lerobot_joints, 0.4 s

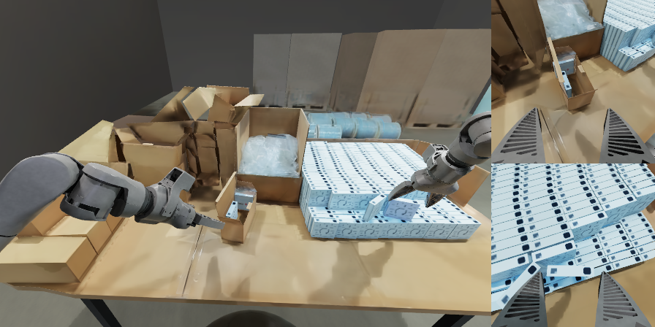R joints 33 -80 -110 -81 121 -56 -30, 431 -544 180, 38 -11 -92, -28 -96 0, 102. L joints 69 55 -6 -138 -94 76 29, 331 156 189, 56 -37 -74, -55 -83 0, 118. Base. Camera -118 24 649, 86 2 -51, 2 -100 0
{"right_j1.pos": 33.1, "right_j2.pos": -80.3, "right_j3.pos": -110.0, "right_j4.pos": -81.1, "right_j5.pos": 121.0, "right_j6.pos": -55.7, "right_j7.pos": -30.1, "right_grip.pos": 85, "left_j1.pos": 69.4, "left_j2.pos": 55.3, "left_j3.pos": -5.9, "left_j4.pos": -138.5, "left_j5.pos": -93.9, "left_j6.pos": 75.8, "left_j7.pos": 28.9, "left_grip.pos": 99, "forward.pos": 0.0, "left.pos": 0.0, "turn_left.pos": 0.0}

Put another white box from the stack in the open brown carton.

{"right_j1.pos": 31.8, "right_j2.pos": -79.2, "right_j3.pos": -110.4, "right_j4.pos": -79.7, "right_j5.pos": 119.9, "right_j6.pos": -54.5, "right_j7.pos": -28.2, "right_grip.pos": 81, "left_j1.pos": 69.4, "left_j2.pos": 55.3, "left_j3.pos": -5.9, "left_j4.pos": -138.5, "left_j5.pos": -93.9, "left_j6.pos": 75.8, "left_j7.pos": 28.9, "left_grip.pos": 99, "forward.pos": -0.1, "left.pos": -0.1, "turn_left.pos": 0.0}
